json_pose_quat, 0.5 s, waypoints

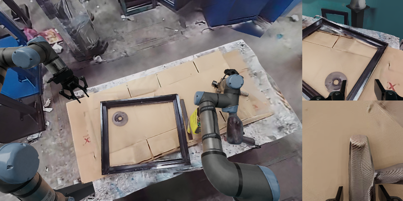R 894 -461 19, 30 -7 -95, -24 -97 0, 56. L 566 281 265, -47 -60 -64, -79 61 1, 45. Camera 352 -117 1098, 32 7 -95, 22 -98 0
{"right": {"position": [0.894, -0.461, 0.019], "rotation": [0.017, 0.980, -0.122, 0.156], "gripper": 0.056}, "left": {"position": [0.566, 0.281, 0.265], "rotation": [0.380, 0.403, -0.812, 0.183], "gripper": 0.045}}

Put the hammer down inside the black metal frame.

{"right": {"position": [0.895, -0.461, 0.017], "gripper": 0.016}, "left": {"gripper": 0.046}}
